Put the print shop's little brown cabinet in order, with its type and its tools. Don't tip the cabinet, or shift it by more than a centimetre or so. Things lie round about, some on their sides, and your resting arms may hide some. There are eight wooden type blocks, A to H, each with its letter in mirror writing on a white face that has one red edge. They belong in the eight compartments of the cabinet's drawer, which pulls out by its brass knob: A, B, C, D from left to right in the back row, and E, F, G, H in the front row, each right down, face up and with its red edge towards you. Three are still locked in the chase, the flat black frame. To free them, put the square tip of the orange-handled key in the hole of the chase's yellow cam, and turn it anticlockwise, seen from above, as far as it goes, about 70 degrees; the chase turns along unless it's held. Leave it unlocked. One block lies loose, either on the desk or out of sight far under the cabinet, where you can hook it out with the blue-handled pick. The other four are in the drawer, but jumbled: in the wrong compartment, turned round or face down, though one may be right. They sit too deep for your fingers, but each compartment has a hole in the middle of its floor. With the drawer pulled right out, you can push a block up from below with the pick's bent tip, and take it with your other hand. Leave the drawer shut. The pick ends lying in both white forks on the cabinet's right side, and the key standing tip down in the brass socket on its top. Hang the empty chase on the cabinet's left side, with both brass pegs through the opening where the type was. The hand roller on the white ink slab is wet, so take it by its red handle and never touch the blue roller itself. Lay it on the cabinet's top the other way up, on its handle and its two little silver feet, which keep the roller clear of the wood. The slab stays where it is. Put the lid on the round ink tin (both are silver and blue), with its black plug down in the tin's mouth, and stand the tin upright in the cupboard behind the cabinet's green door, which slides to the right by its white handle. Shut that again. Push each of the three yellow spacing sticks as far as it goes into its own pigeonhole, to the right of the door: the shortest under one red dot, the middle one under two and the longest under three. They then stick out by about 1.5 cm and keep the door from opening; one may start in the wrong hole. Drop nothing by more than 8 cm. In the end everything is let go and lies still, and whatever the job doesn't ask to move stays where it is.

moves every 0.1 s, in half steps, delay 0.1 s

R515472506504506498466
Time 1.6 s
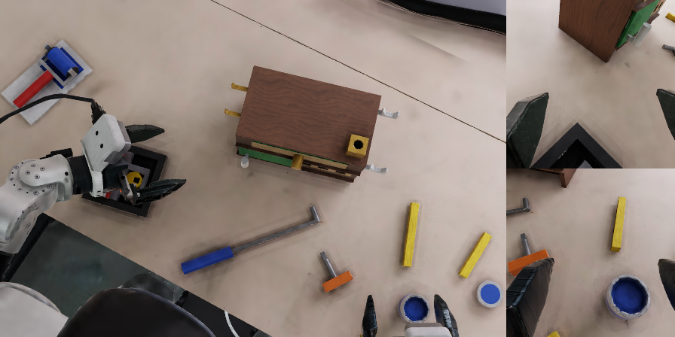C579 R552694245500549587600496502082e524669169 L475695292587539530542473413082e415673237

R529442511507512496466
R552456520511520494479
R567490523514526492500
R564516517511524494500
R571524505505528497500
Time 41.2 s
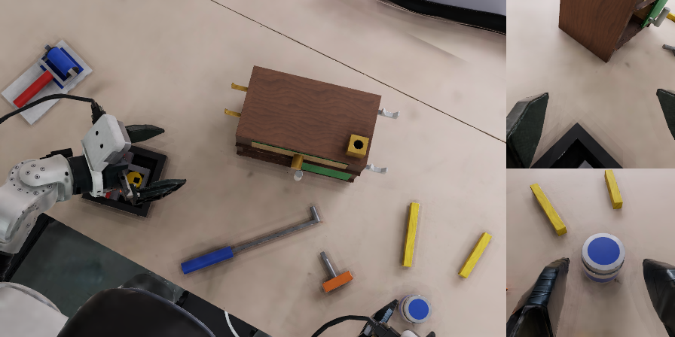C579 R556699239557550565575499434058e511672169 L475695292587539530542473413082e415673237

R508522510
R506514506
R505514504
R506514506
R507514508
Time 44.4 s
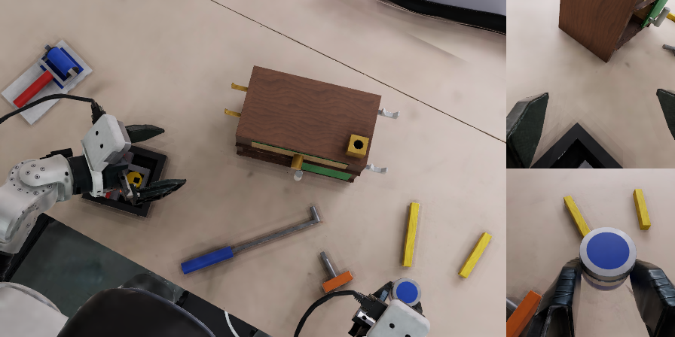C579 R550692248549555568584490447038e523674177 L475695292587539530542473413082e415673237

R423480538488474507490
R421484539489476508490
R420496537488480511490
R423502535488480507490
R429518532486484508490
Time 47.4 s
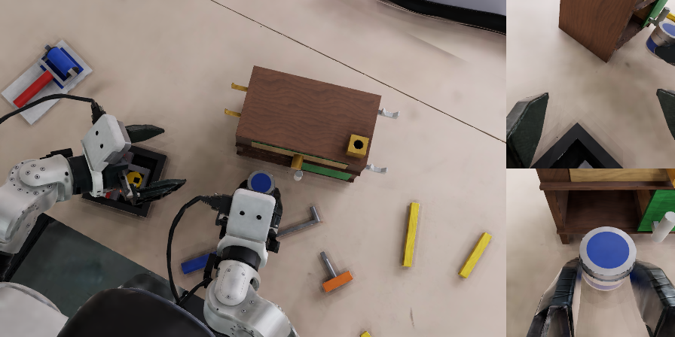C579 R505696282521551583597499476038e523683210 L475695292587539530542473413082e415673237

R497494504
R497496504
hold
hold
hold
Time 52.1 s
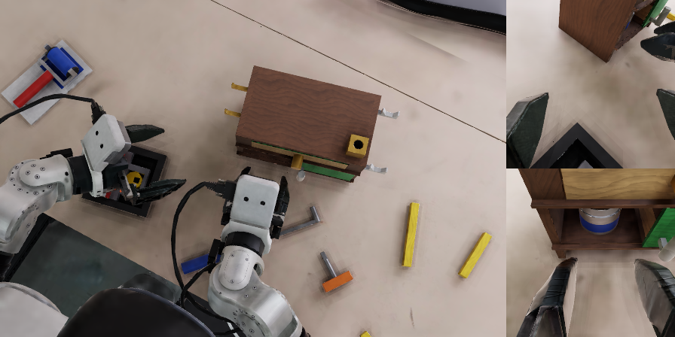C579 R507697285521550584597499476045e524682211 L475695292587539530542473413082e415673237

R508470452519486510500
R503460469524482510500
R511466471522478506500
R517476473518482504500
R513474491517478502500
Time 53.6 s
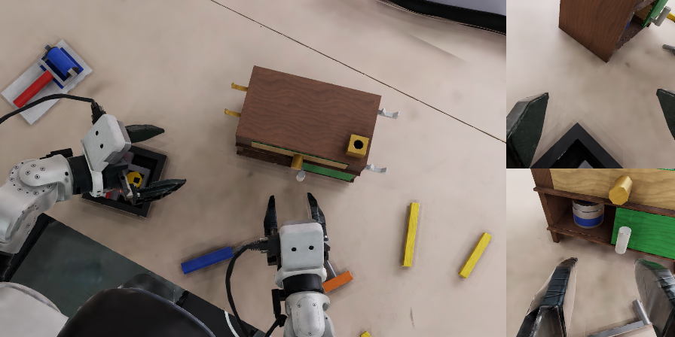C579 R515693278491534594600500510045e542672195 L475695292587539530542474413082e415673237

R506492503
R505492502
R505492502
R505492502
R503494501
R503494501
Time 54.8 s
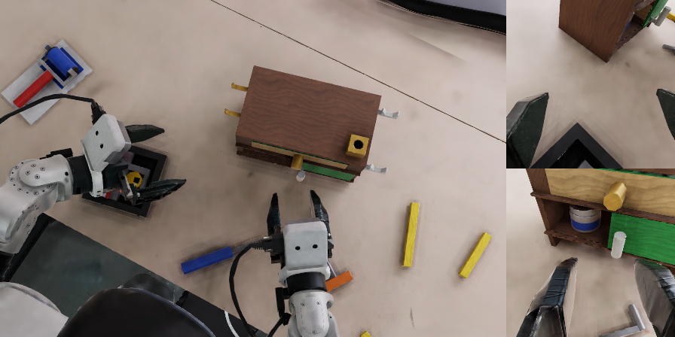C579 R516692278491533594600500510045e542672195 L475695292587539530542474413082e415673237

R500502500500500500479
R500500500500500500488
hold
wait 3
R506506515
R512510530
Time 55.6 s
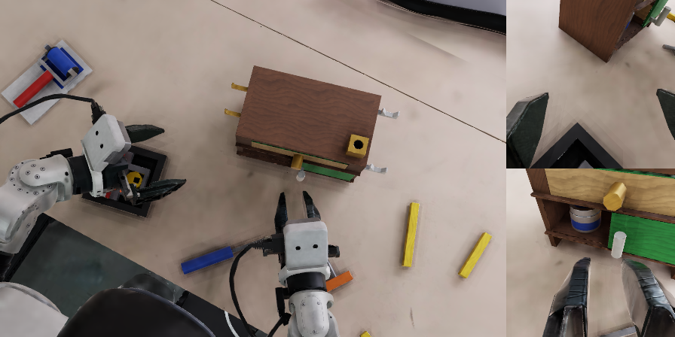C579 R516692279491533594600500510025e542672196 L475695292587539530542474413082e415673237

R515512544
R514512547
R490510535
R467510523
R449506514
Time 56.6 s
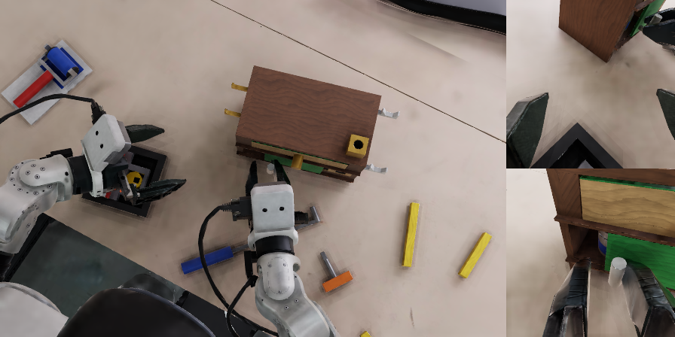C579 R506694289491533594600501509025e535678208 L475695292587539530542474413082e415673237

R471504505
R471502505
R475502505
R475502505
R480502504
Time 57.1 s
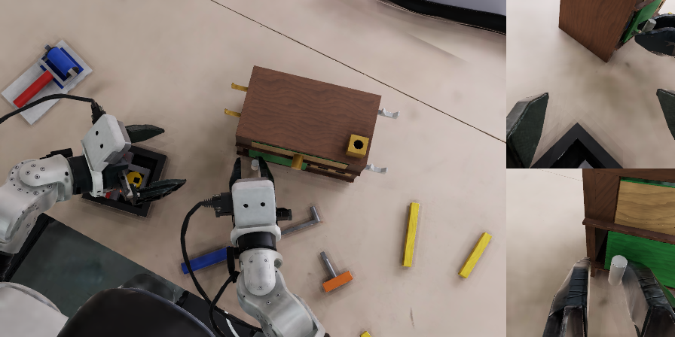C579 R500694291492533594600500509025e532680211 L475695292587539530542474413082e415673237

R480500504
R480500504
R481500503
R488498502
R492498502
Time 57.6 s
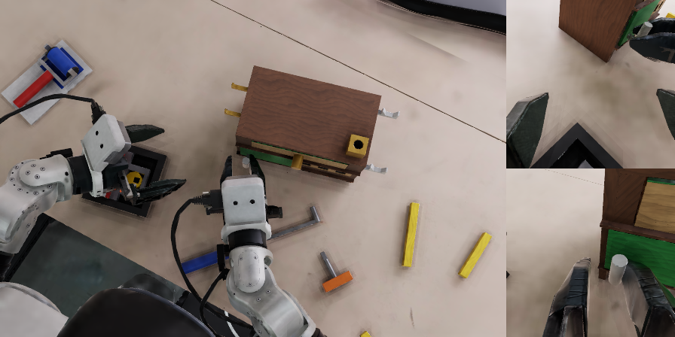C579 R498695291492534594600500509025e530680212 L475695292587539530542474413082e415673237

R492498502
R492496502
R492498502
R494498501
R496498500
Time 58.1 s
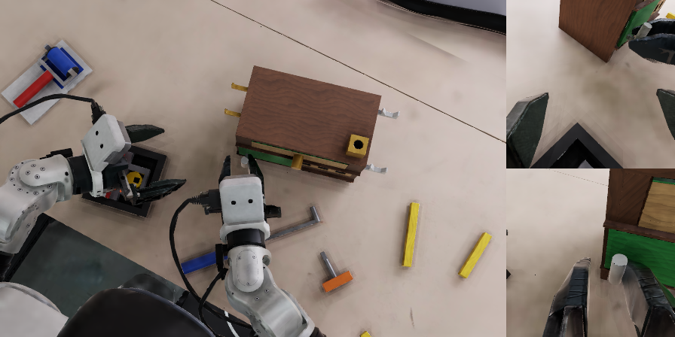C579 R498695291492534594600500509025e530680213 L475695292587539530542474413082e415673237

R496498500
R496498500
R496498500
R496498500
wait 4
R497496490498498501506
R495496482498498501506
R495494475
R498498471
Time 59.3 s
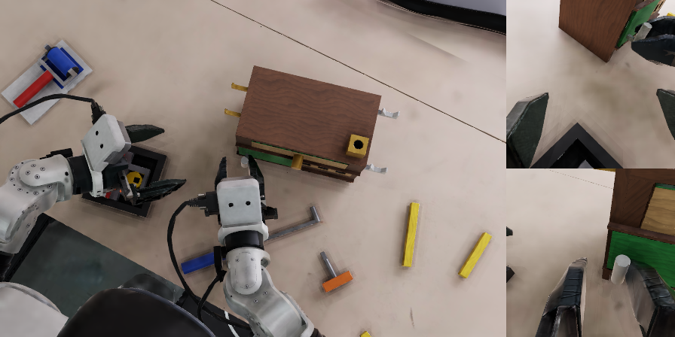C579 R497693290491533594600499510031e530680212 L475695292587539530542474413082e415673237

R499498462
R500496454
R527488453499502510500
R562482459499506514500
R572476465499508519500
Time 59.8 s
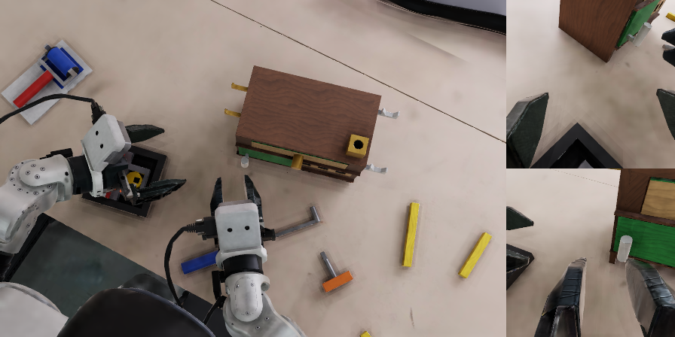C579 R499691281488533594599504511032e534678204 L475695292587539530542474413082e415673237

R571472468502506520500
R578474467501504518500
R580478467501504515500
R575480461504504511500e525450429
R574484455505502509500
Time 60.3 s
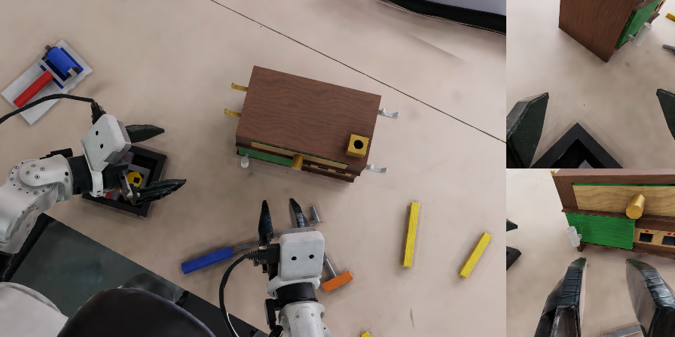C579 R512687274485531594598516511032e542670191 L475695292587539530542474413082e415673237

R573488453505502504500
R570488453506498499500
R571494447505498497500
R569496446503498494500
R568494445504496491500
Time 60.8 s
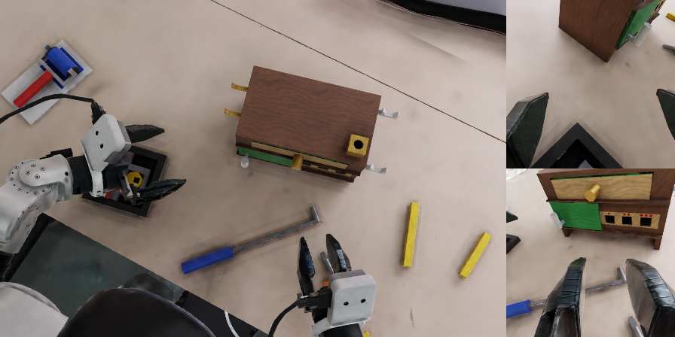C579 R525686261479529594597519516032e544656177 L475695292587539530542474413082e415673237

R566498441502492487500
R564500442501492486500
R563500440500488484500
R561504437498486483500
R559508438497486481500e491470484
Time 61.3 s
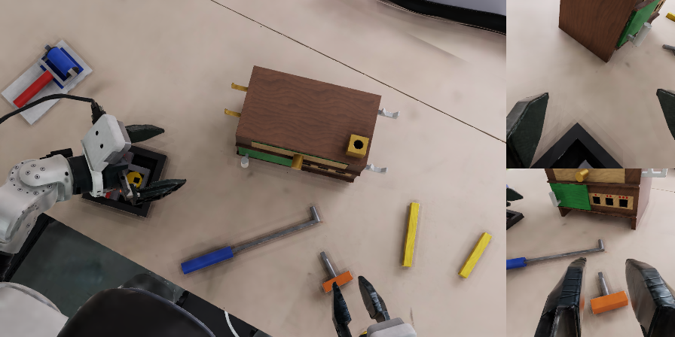C579 R535687247471530591595513526032e544645171 L475695292587539530542474413082e415673237

R556512435495484482500e491480487
R556518431491482480500
R552524433488482479500
R550524436487482480500
R543526440486484483500
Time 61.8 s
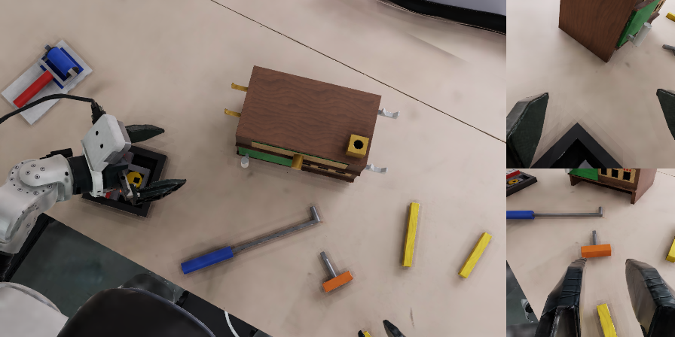C579 R541690235461535585591506540032e543642169 L475695292587539530542474413082e415673237

R540526444486486483500
R534520458490490485500
R527524467491494487500
R522526474491496491500
R520528478491496491500
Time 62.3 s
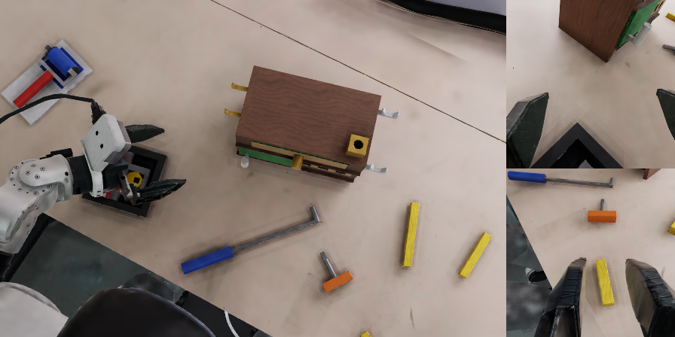C579 R545694226453543577586501551032e542644169 L474695292587539530542474413082e415673237

R521524480491498491500
R518522479491500491500
R519520480491500491500
R520518482492500493500
R522518481492500493500
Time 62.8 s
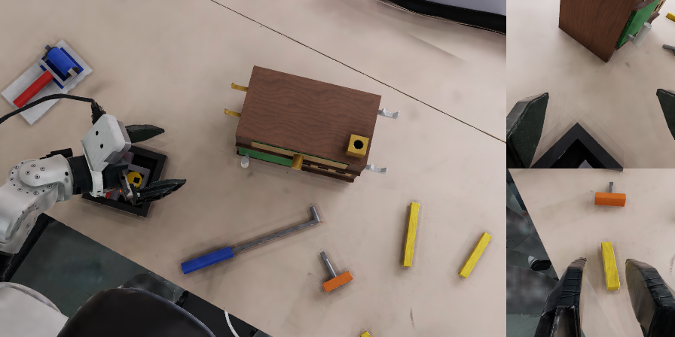C579 R545698224451546574583501555032e542648170 L474695292587539530542474413082e415673237

R521514484492502493500
R518508488494504494500
R518504490494506494500
R519502492494506494500
R519502492494506494500
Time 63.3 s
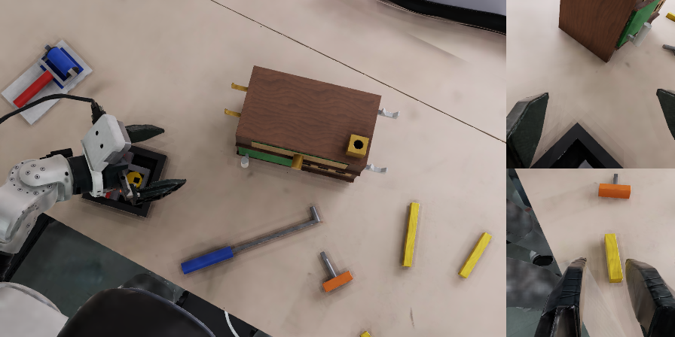C579 R545700223450547573582501557032e542649170 L474695292587539530542474413082e415673237

R519500492495504496500
R516500496498504496500
R512500498
R507498501
R504498500
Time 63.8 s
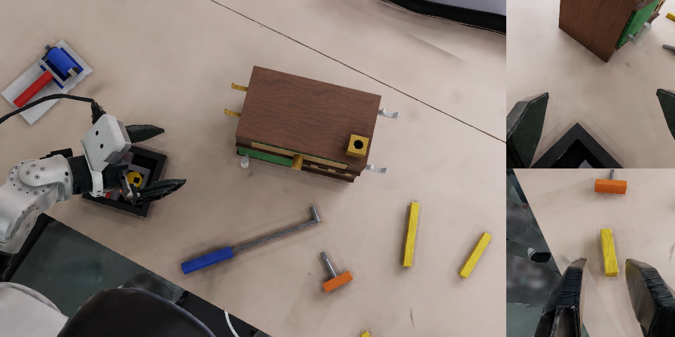C579 R547700222451548573583500556032e542648170 L474695292587539530542474413082e415673237

hold
hold
hold
hold
R502512504499492498500
R503520505499486498500
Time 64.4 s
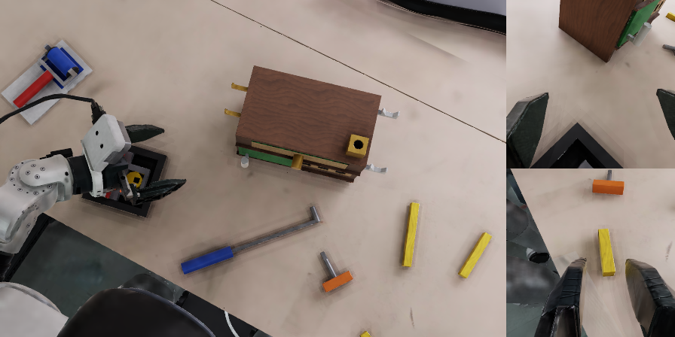C579 R547700223451548573583499556032e543649171 L474695292587539530542474413082e415673237

R502524504497486499500
R494526497496492502500
R492522498
R490522503
R491520505
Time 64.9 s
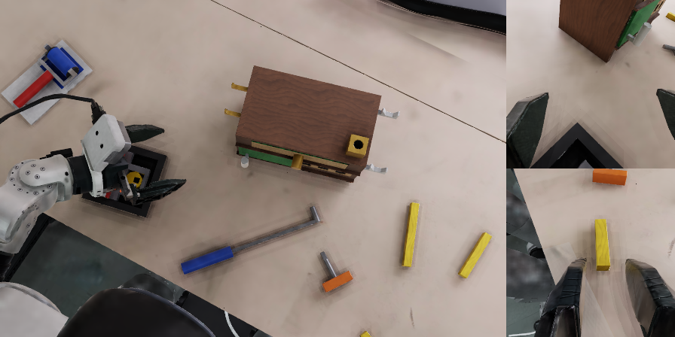C579 R548703224448549570580499560032e543654173 L474695292587539530542474413082e415673237

R491520505497496499500
R492516502
R494510501
R494506501
R496504500
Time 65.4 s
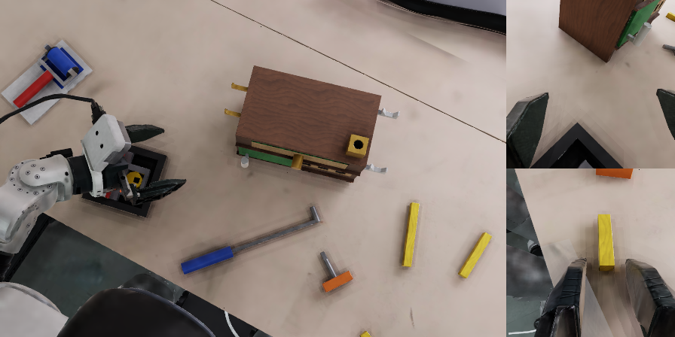C579 R548706224447550569579499561032e543656174 L474695292587539530542474413082e415673237

R496504500
R496504500
R496502502
hold
hold
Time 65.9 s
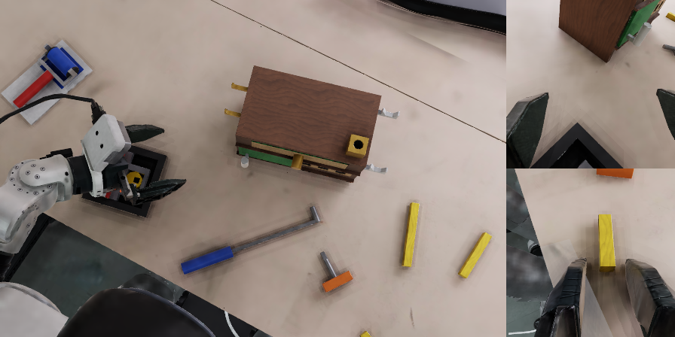C579 R547706225447550569579499561032e543656174 L474695292587539530542474413082e415673237

hold
R498500501501500502469
R500500500501500502469
R499502498500500500482
R501502497500500500491
R499500498500500500491
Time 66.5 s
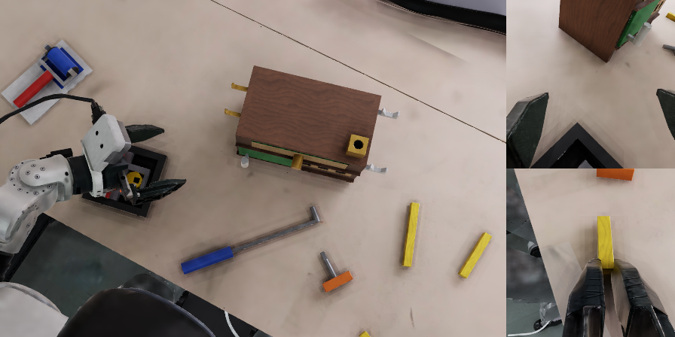C579 R547706225447549569579499561010e543656174 L474695292587539530542474413082e415673237

R502500499500500500491
R499488498
R502476499
R500462504500504500491
R502450517505506502491
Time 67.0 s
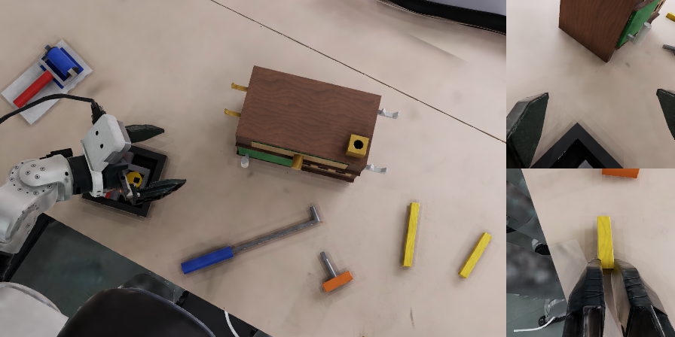C579 R547705223446551568579501562010e543653173 L474695292587539530542474413082e415673237

R496438539510518506491
R491428559513530511491
R487426571515536515491
R487426580518538515491
R484432579516540516491
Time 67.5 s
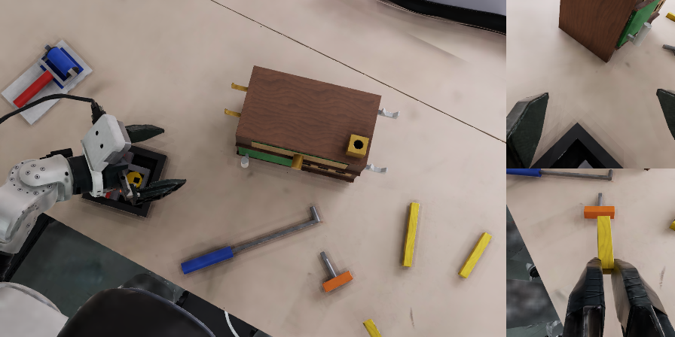C579 R545694231456546578588504547010e544642171 L474695292587539530542474413082e415673237

R483436578514538517491
R479440578511538517491
R476446577507540517491
R466456576502540517491e508494510
R461466574498538517491e512510514
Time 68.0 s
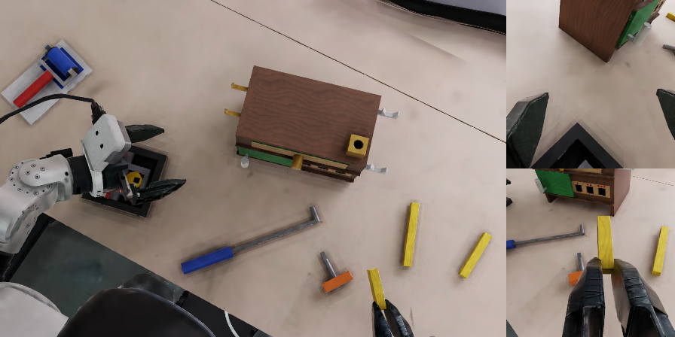C579 R541683245478538590597512519010e546635172 L474695292587539530542474413082e415673237

R453476572493536515491
R443492563485534515491
R450504539483524511491
R445524528479520507491
R444534531477520499491
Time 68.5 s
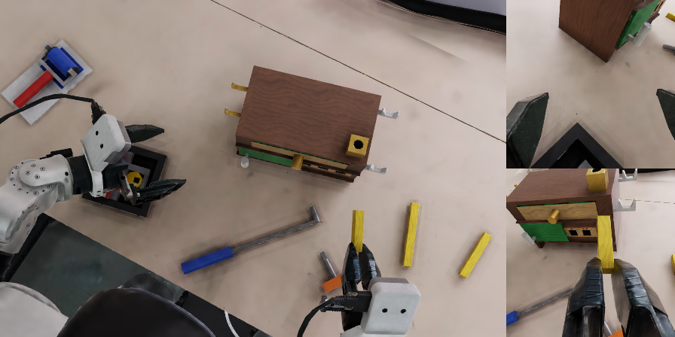C579 R533679261500541591598520491010e549647181 L474695292587539530542474413082e415673237

R436528537480516497491
R439552522478512489491
R450560516481510483491
R460556519488508479491
R476536515494504481491
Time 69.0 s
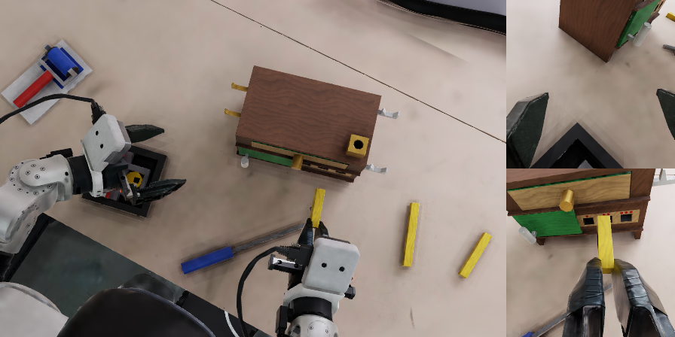C579 R521686269511550586597515479010e547666194 L474695292587539530542474413082e415673237

R486524519499502485491
R491514525502502487491
R490510528503502489491
R493506524504502491491
R494502519505500493491
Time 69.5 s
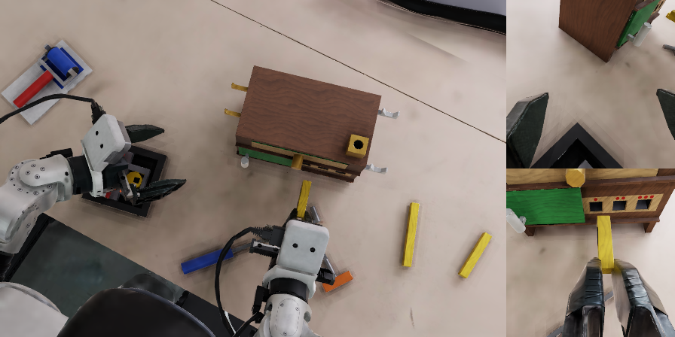C579 R518693273518552584597505477010e541673201 L474695292587539530542474413082e415673237

R494500519505500493491
R493498520506500494491
R493496520504500495491
R494496519504500495491
R494492515505500497491
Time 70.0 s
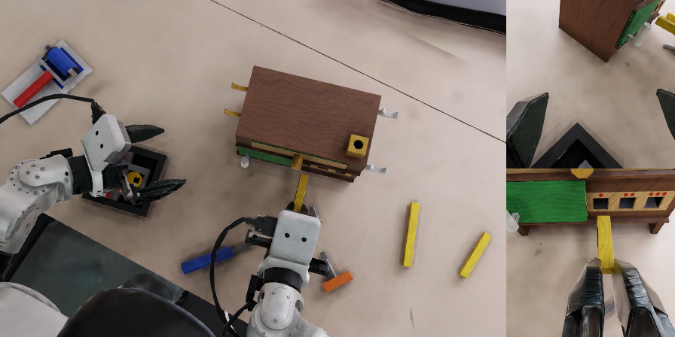C579 R518696275521552583597501475010e539675204 L474695292587539530542474413082e415673237

R494488510506500499491
R495484507506498499491
R495484507506498499491
R495484507506498499491
R495484507507498501491
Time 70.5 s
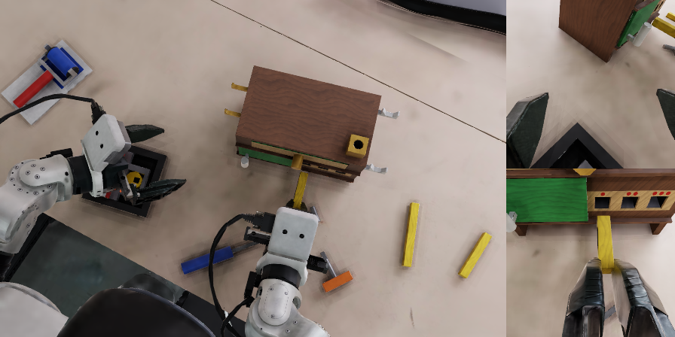C579 R518697276522552583597499475010e539676205 L474695292587539530542474413082e415673237

R495486507507498501491
R496490505
R497494504
R498496501
hold
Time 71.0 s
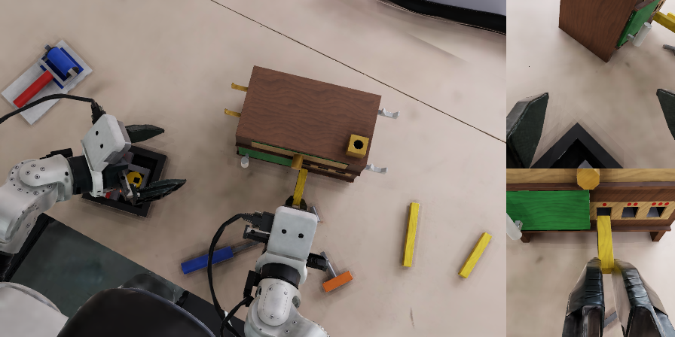C579 R517695277521550584597500475010e539676205 L474695292587539530542474413082e415673237

hold
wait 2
R501500502496502500491
R503500505491502500491
R503502505485502501491
R505504504485502501491
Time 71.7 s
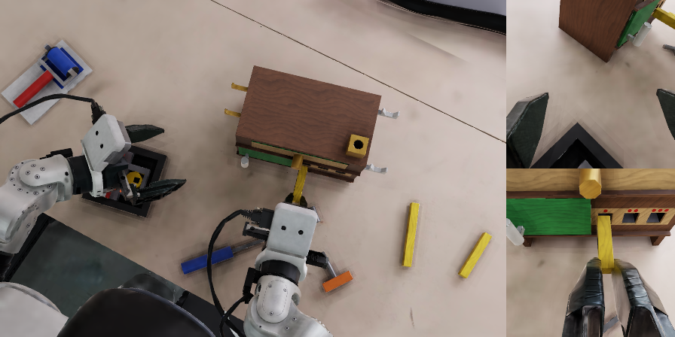C579 R517694278521551583597499475010e539676207 L474695292587539530542474413082e415673237

R505506502488502502491
R503506501494500501491
R503504501
R503504501
R504504503
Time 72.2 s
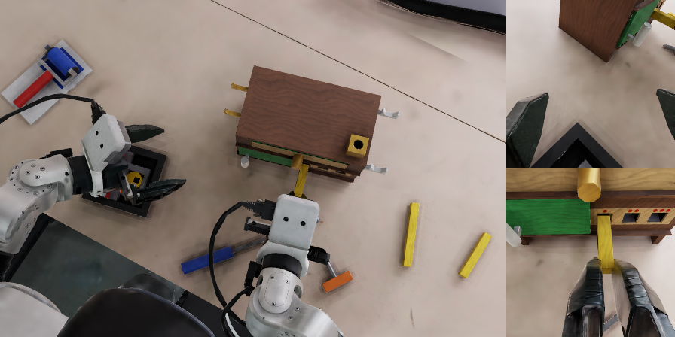C579 R518694278521555581597499475010e539675209 L474695292587539530542474413082e415673237

R504504503
R502502504
R502500504
hold
R500500504
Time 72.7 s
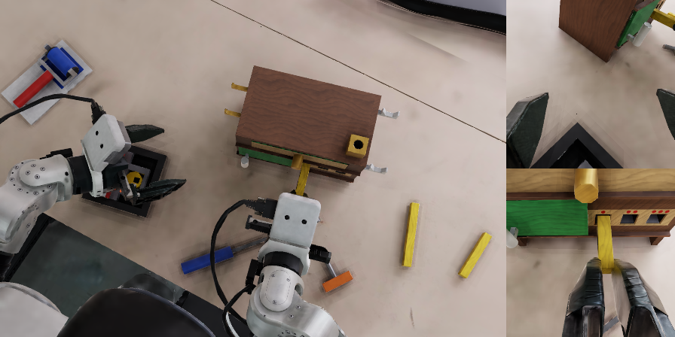C579 R518694279522555581597499475010e539675210 L474695292587539530542474413082e415673237

hold
hold
R501500502
R500500504
R500500504
